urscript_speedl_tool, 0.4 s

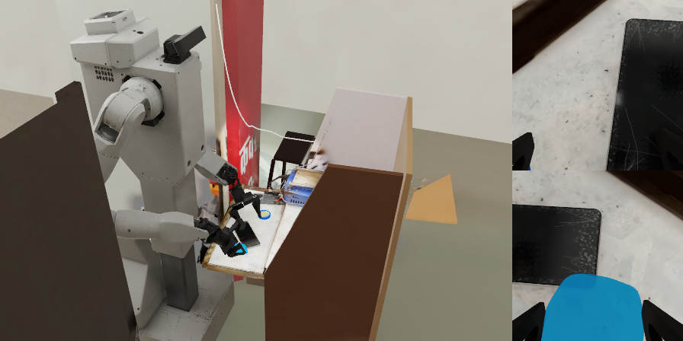R -68 1344 1418, 60 73 33, 44 4 -90, 67. L -23 1339 1583, 44 66 -61, -85 9 -52, 88. Camera 1370, 0 56 83, 100 0 0

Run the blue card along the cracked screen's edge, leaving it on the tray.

speedl(in_tool([0.015, 0.019, -0.007, -0.05, 0.07, 0.03]), a=5) # right
rq_move(95) # right
speedl(in_tool([-0.001, 0.002, 0.001, 0.00, 0.00, 0.00]), a=5) # left
rq_move(0) # left
